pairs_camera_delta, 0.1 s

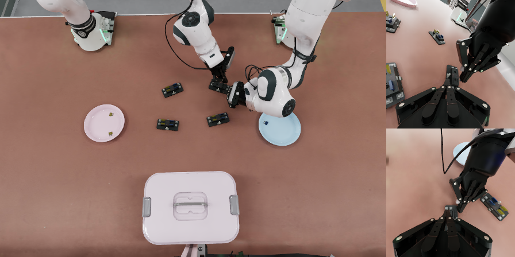R 146 -223 1119, 45 46 77, -35 88 -31, 3. L 153 -171 1126, -53 -29 79, 30 -94 -14, 0. Camera 1034, -2 -35 -94

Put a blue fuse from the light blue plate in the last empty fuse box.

R: position x=+2 y=+1 z=+3 rotation rx=-0.2 ry=+0.2 rz=+0.1 grip=-3 | L: position x=+8 y=-4 z=-4 rotation rx=-2.1 ry=+0.6 rz=+1.0 grip=-1
